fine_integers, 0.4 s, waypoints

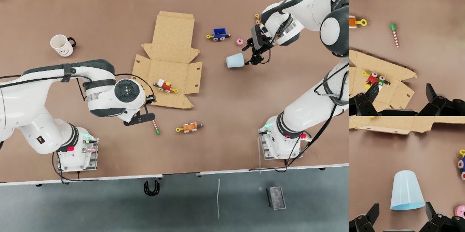R 404 -393 75, -2 52 -85, 100 2 -1, 88. L 108 164 220, 26 5 -97, -16 99 1, 89. Camera -255 16 1139, 31 0 -95, -6 -100 -1
40394,-39303,7490,-18889,-19229,-5231,8756,10819,16442,22000,-2272,28689,433,8900

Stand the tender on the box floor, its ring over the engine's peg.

52095,-33774,13348,-19912,-20309,-3716,6966,6599,1388,14832,-2235,30406,120,8897
